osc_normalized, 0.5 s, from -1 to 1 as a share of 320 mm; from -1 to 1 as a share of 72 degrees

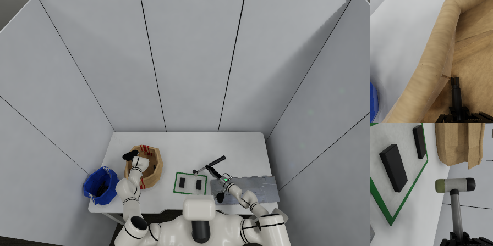R 423 -75 103, 73 59 -35, 22 29 93, 13. L 429 388 23, 16 25 -95, 50 -85 -14, 15. Camera -104 41 1459, 54 1 -84, -2 -100 -3

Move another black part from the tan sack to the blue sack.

[0.000, 0.000, 0.000, 0.000, 0.000, 0.000, 1.00, 0.017, -0.117, 0.193, -0.025, 0.040, -0.228, 0.66]
